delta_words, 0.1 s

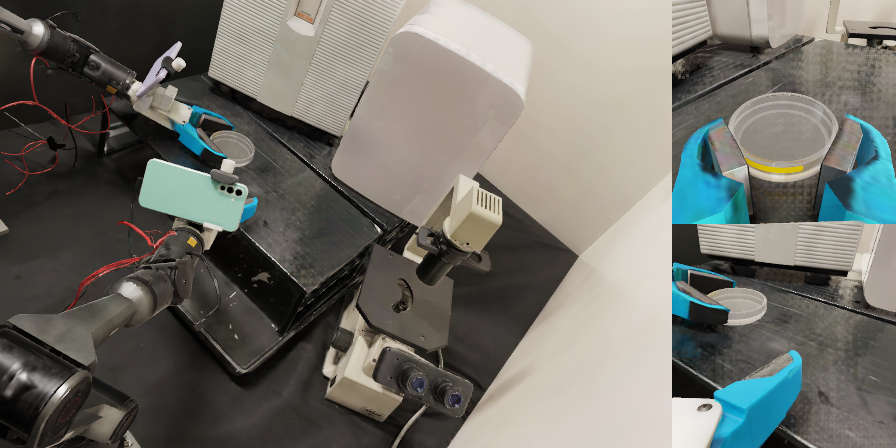R 11 657 693, 16 25 95, 98 3 -17, 121. L -1 666 846, 96 26 -6, -6 0 -100, 91. Camera 859, 24 67 70, 94 -34 0

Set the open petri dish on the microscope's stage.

R right 1 up 8 away 4 tipaway 1 close 1 L up 7 away 1 tipaway 0 close 7
